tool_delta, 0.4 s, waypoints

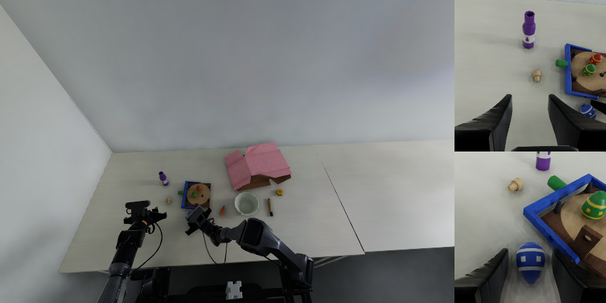R -173 968 353, -66 50 57, 65 -1 76, 47. L -327 797 311, -10 71 70, 99 1 14, 40. Camera 987, 1 77 64, 100 -2 0

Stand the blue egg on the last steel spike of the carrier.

R501500502500500501501 L500500500500500500499
